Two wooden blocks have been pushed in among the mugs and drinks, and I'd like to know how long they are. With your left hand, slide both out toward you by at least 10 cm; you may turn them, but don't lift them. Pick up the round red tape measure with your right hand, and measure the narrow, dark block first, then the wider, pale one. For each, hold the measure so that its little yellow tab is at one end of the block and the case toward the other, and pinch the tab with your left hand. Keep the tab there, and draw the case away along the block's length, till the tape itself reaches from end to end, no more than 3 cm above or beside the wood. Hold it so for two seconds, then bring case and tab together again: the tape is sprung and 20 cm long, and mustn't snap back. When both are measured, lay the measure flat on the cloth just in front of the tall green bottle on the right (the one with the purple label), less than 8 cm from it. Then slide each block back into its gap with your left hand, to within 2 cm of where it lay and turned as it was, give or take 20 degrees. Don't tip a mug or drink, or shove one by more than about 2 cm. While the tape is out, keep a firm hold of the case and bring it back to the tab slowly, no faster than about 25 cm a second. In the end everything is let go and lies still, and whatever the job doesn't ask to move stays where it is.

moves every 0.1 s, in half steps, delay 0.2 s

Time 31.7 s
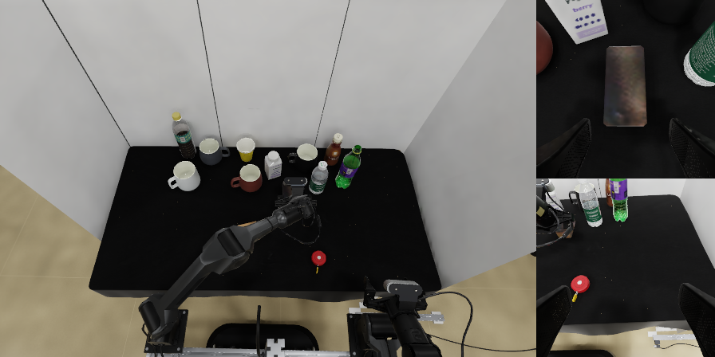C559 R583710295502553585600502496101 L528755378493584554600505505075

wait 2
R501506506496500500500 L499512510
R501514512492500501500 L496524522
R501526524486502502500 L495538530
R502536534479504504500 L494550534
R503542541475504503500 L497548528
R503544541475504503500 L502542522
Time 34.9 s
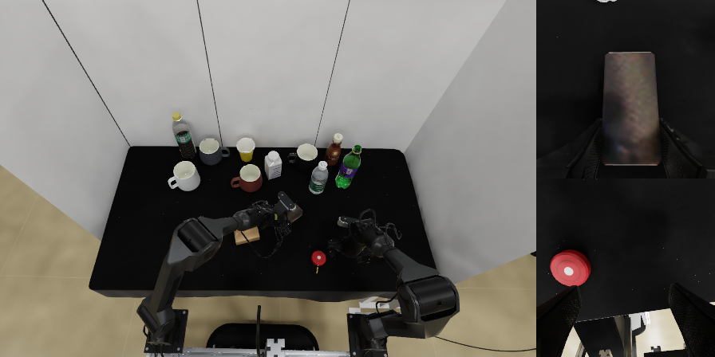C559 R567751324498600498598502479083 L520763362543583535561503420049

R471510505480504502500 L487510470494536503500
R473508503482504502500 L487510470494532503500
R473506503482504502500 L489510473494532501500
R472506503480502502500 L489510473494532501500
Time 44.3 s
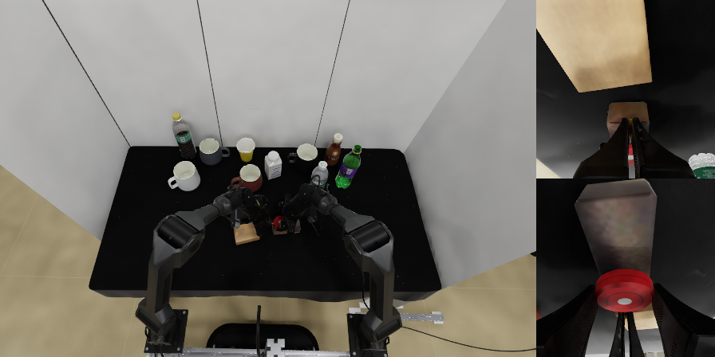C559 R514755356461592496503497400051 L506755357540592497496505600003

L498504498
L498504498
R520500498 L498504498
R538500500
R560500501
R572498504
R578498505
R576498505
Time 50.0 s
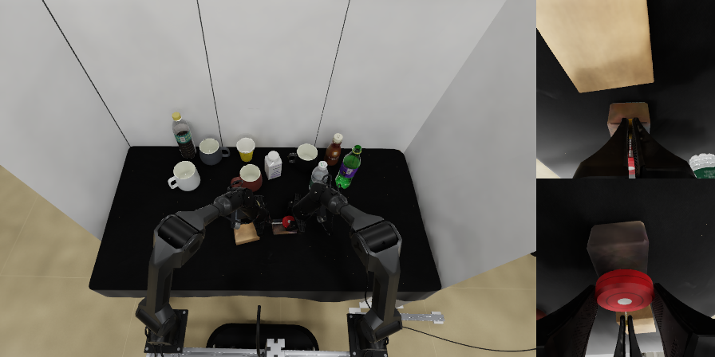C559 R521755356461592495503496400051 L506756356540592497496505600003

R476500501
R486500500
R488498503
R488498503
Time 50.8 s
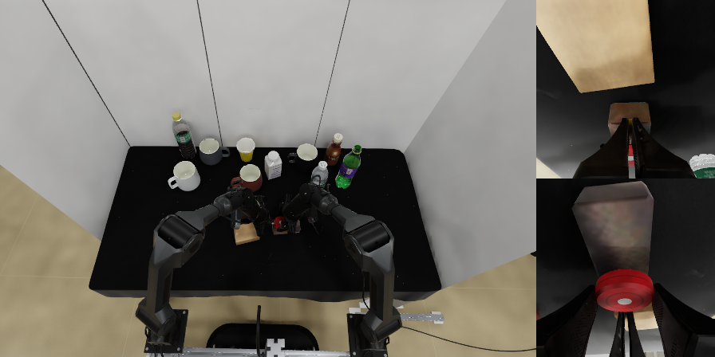C559 R515755356461592495503496400051 L506756356540592497497505600007

R504502504 L463466490498496498512
R490498501 L443456484500494498515
R476494499 L434450482500492498510
R466492496 L430454478500492496505
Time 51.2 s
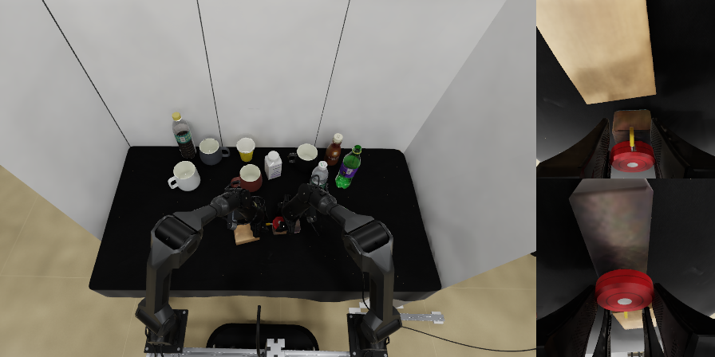C559 R514755356461592494504496400051 L502755355538592497498505600042

R451494490498500500490 L426466476498488496500
R437496485498498500490 L424476475498486496500
R430498480498496498490 L426482476498484496500
R426504478498492498490 L426482480500482496500
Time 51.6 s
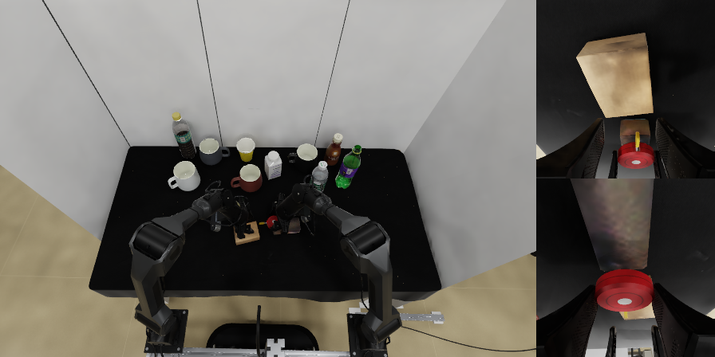C559 R507752355460592495505497400051 L488750352538592498493504600049

R424506477498490498490 L428484482503482494500
R430510480496488498490 L435484485503482494500
R440510481496490498490 L453486491505486494500
R451510484498492498490 L470486497504490496500
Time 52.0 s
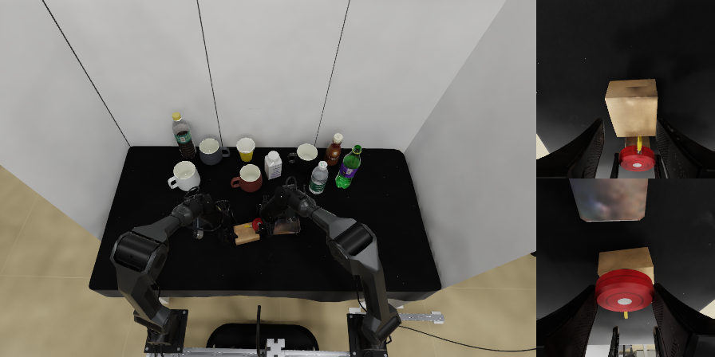C559 R494751352460592493511498401051 L474749347538592499486506599049

R461510488498494498490 L484486500504492496500
R467510490498494498490 L490486501502492496500
R475510493 L492486501502492496500
R483510494 L496488504502492496500
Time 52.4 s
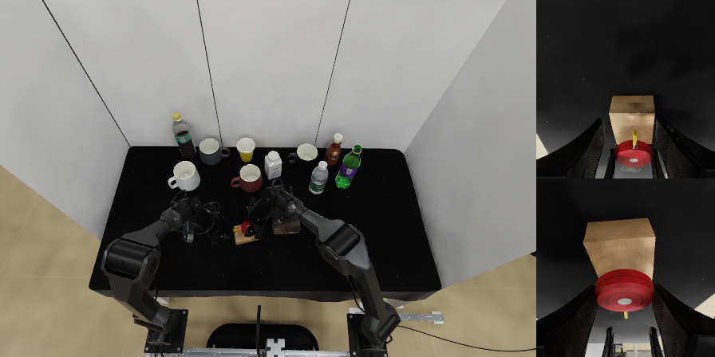C559 R485751349461592491517497401051 L468749345538592502482506598049

R487510494498498498490 L500488504502494496500
R486510496 L504488504502494496500
R484510496498498498490 L506488505502496496500
R485510494498498498490 L506488505502496496500
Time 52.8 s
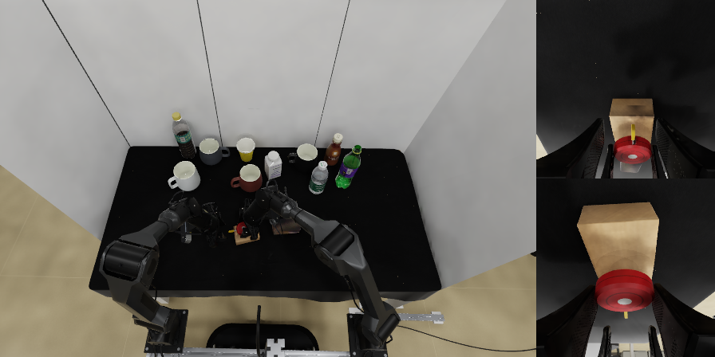C559 R481752349461592490519497402051 L466749345538592502481506598049

R487510494 L506488505502496496500
R492510495 L506490505502496496500
R498510498 L504494502
R500510500 L502496500
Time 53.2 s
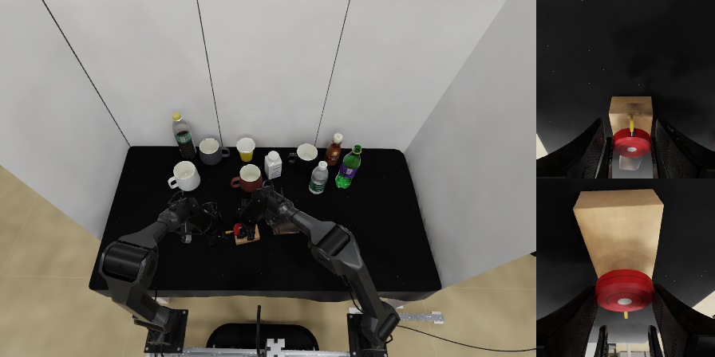C559 R479752348462592489521497402051 L467748345539592503481505598049

R502510500
R502510500
R502508500
R502508500
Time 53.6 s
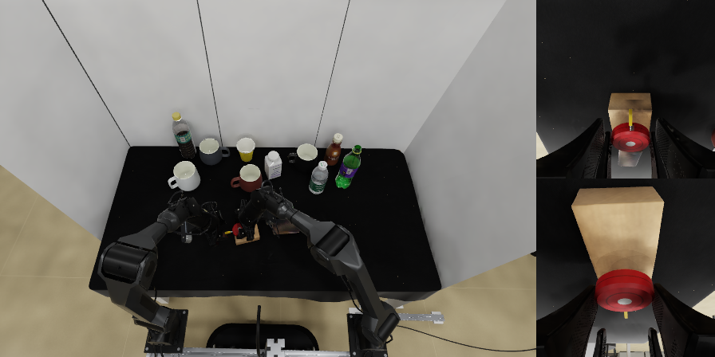C559 R478752348462592489521497402051 L467747346540592504480505598049

R500506500
hold
hold
hold
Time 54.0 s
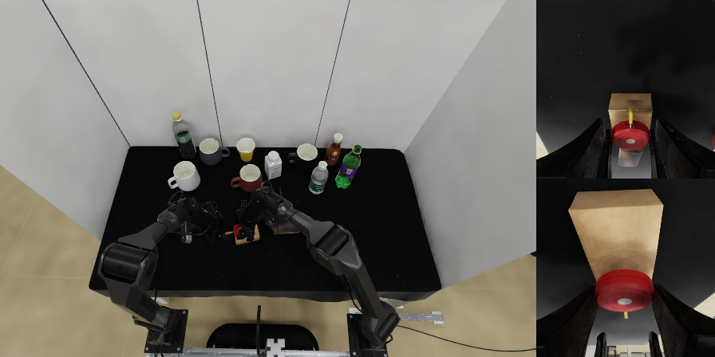C559 R479753348463592489520496402051 L467747345540592504480505598049

hold
R502504502 L506514503
R504508504 L510526503
R504506502 L513538506
R504506502 L518544502
R504504502 L518540502
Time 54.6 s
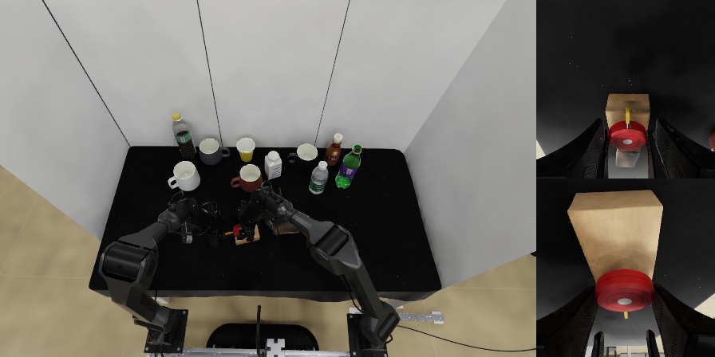C559 R479753348463592489520496402051 L467749346540592505478504598049

R504506502 L516536500
R504506502 L510526499
R504504500 L506516497
R502504500 L504510496
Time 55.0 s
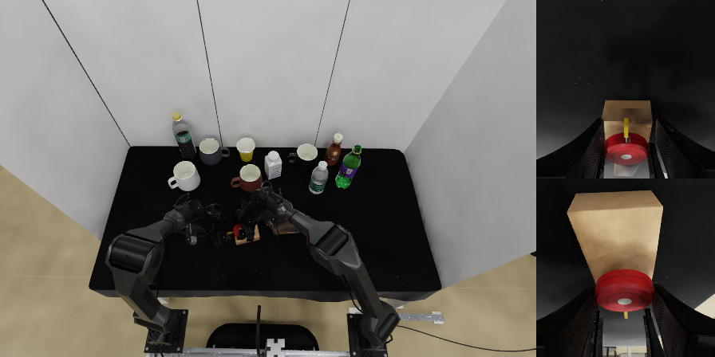C559 R479754348463592489520496402051 L470754347540591505478504598049

L504510496
L502510496498500500460
L502510496498500500460
L502506496498500500466
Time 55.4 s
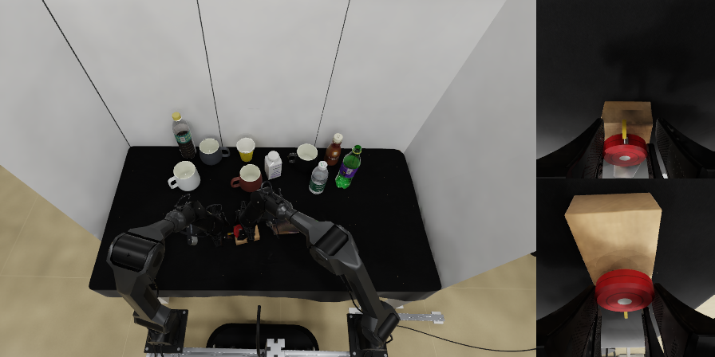C559 R479754347463592488520496402051 L470755347540591505478504598049

L502504498498502502486
hold
hold
hold
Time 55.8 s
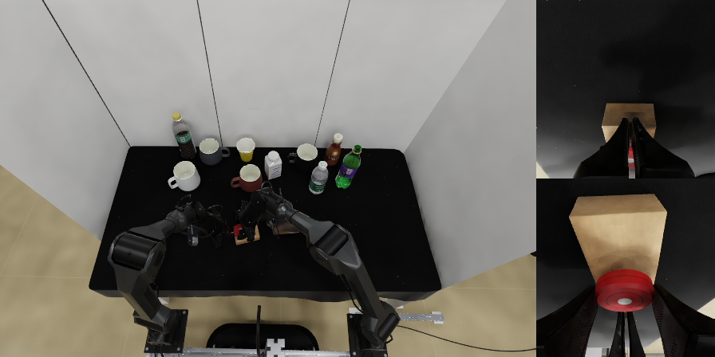C559 R479754348463592489520497402051 L470756347540591505479504598003

hold
hold
R524498505
R547498509
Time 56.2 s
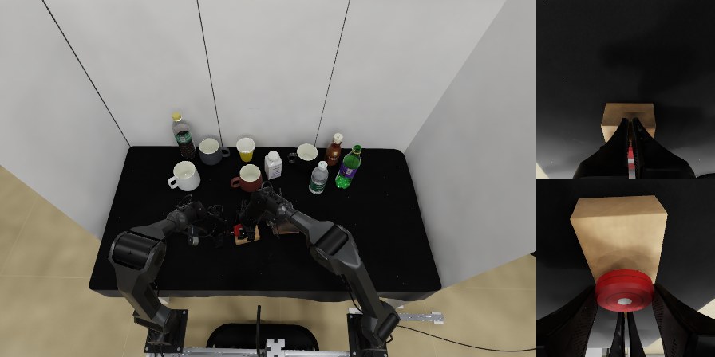C559 R479755348463592489520497402051 L471756347540592505479504598003

R569498514
R579496517
R557498512
R549498510
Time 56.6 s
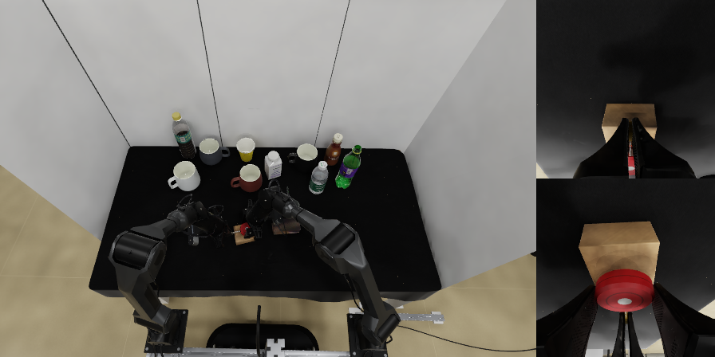C559 R486754350463592489520496402051 L471756347540592504479505598003

R545498509
R545500507
R540500506
R526500505
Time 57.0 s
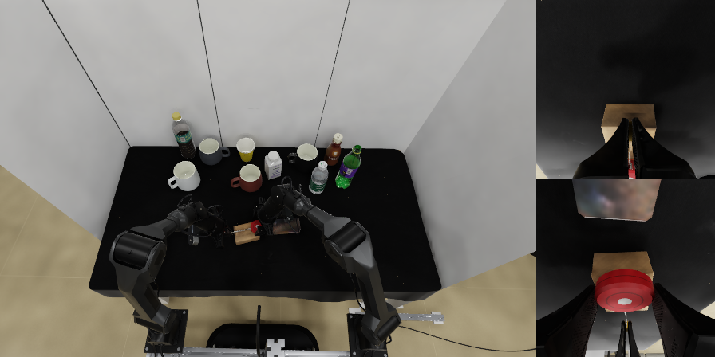C559 R495754352463592489520496402051 L471756347539592504479505598003

R522500502
R520500502
R522500504
R520500504
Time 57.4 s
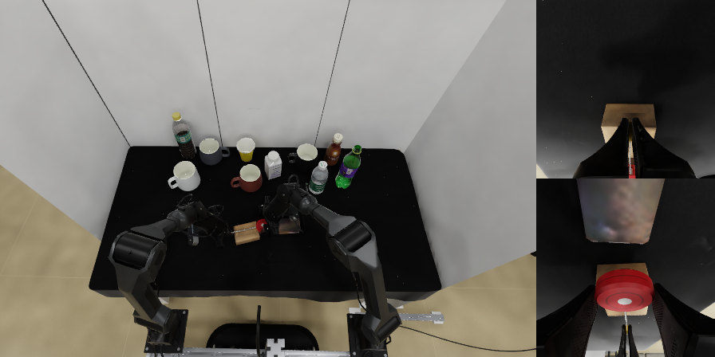C559 R499754352463592489520496402051 L471756347539592504479505598003

R522500502
R522500504
R518500502
R512500501
